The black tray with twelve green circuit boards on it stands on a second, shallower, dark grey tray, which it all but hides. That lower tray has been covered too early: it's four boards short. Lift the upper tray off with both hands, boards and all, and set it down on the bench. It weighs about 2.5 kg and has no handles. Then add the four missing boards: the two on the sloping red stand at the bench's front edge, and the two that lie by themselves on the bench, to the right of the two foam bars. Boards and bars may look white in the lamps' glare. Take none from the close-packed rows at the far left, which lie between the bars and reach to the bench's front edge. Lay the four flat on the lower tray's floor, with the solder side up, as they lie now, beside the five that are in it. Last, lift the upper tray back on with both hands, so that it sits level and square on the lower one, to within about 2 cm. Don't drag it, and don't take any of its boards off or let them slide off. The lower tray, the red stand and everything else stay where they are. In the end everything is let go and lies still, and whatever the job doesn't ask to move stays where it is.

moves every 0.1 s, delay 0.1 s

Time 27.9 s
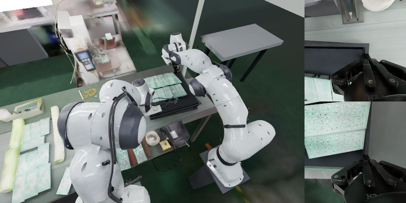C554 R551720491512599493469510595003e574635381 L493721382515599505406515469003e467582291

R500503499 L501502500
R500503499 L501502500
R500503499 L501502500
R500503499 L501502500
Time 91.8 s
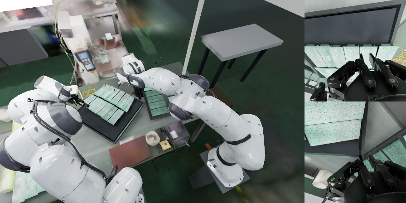C554 R477719418521595477549510587025e539625346 L378713393529593521419513557023e419599290

L468508498499497499500
L470508498500497499500
Re496506496 L472508499500497499500
Re495506495 L476507499
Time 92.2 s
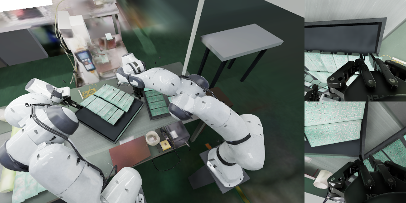C554 R476719418521595477549510586025e539626346 L366716392530593521417514553023e413605292

L480506500499498499500
L484505499
R501499502 L487503500500498500500
L488503499
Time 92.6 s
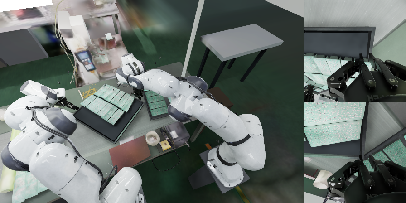C554 R476719418521595477549510587025e538627345 L358718392530593522415515551023e410610293

L491503499
L492503500500499499500
L493503500
Re496505496 L492502500
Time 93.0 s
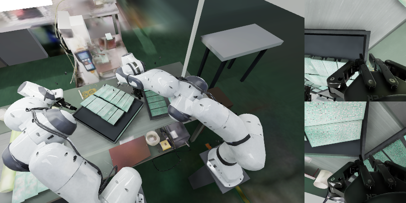C554 R476719417521595477549510587025e537627345 L354719391530593522414515549023e408613293

Re496506496 L493502500
L494502500
L497501500
R501499503
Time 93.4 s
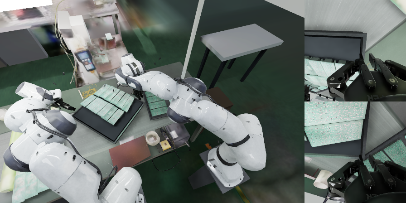C554 R476719417521595477549510587025e536628344 L352720391530593522414516549023e407615293

hold
hold
hold
hold
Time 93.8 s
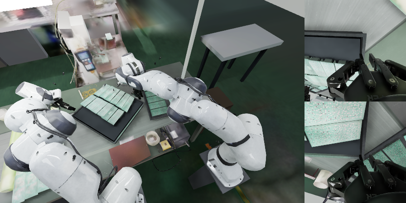C554 R476719417521595477549510587025e537628344 L352720391530593522414516549023e407615293

hold
hold
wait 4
R500504500500500500493 L500504499500499500500
R500508500500500500493 L500507499
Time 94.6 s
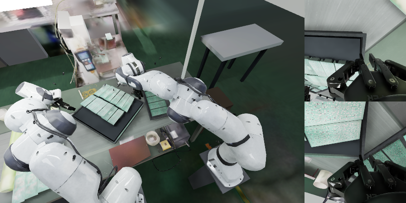C554 R476719418521595477549510587024e536629344 L352720391530593522414516549023e407615293

R499512500500500500495 L500511499
R498512499 L500511499
R498510499 L501510499
R498509499 L501509499
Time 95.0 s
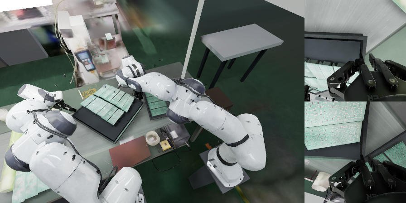C554 R476723417522595477549510587017e536631344 L352724391530593522414516549023e406616294

R499507499 L501507499
R499506499 L500506500
R499505500 L500505500
R499505499 L500504500
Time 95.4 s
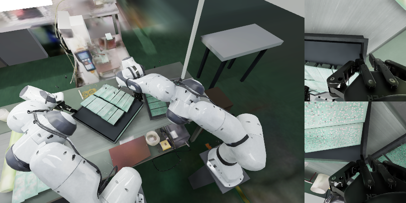C554 R476726417522595477549510587017e535632344 L352727390530593522414516549023e406617294

R499505499e496505496 L500504500
R499503499e496505496 L500503500
R500503500 L500504500
R500503499 L500504500
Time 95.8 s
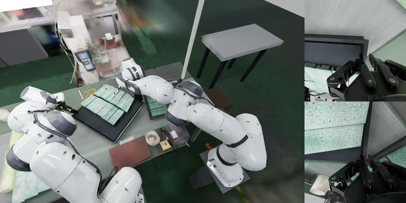C554 R476727417521595477549510587017e535633343 L353728390530593522414516549023e406618294

R500504500 L500504499
R500505500 L501505499
R500505500 L501505499
R500505500 L501505499
R500505500 L501505499
R500505500 L501505499
R500505500 L501505499
R500505500 L501505499
R500505500 L501505499
R500505500 L501505499
R500506500 L500505499500500501494
R500507500 L500505500500500501494
R500507500500500500493 L500506500500500501491
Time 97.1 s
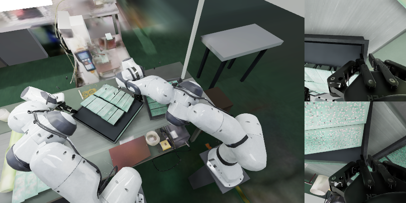C554 R476727417521595477549510587017e534633343 L353728390530593522414516549019e406618294

R500507500500500500493 L499504499500499501495
R500507500500500500490 L499504500500499501491
R501507503501500500495 L499504500500499501494
R502508503 L499504500
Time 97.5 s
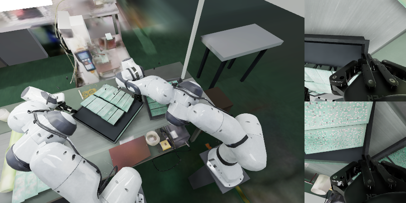C554 R475727416521595476549511587008e534634343 L353728390530593522414516549009e406617294

R502508504 L498504500
R502507504 L498504500
R502507504 L498504500
R502507504 L498504500
R502507504 L498504500
R502507504 L498504500
R502507504 L498504500
R502507504 L498504500
R502507504 L498504500
R502507503501500500494 L499504500501500501493
R501507502501500500494 L500503499501500501493
R501506501501500500495 L500503499
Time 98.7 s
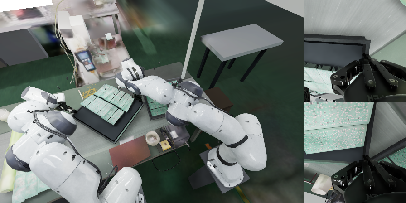C554 R475727416521595476549511587004e534634343 L353728390530593522414516549004e406617294

R500500500 L500500500500500500500
hold
R500499500
R500499500499500500514
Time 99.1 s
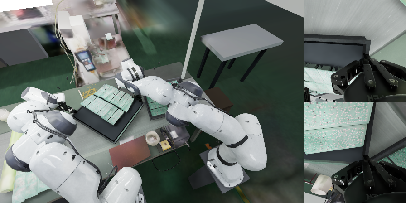C554 R475727416521595477549510587003e534634343 L354728390530593522414516549003e406617294

hold
hold
R498499496499500500490
R497499494499500500486
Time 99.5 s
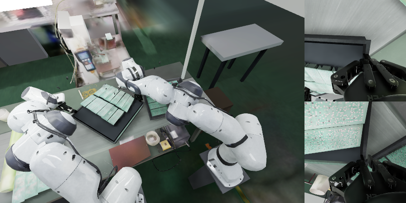C554 R476728417522595477549510587016e535634344 L354728390530593522414516549003e406617294

R498499496499500500489
hold
hold
hold
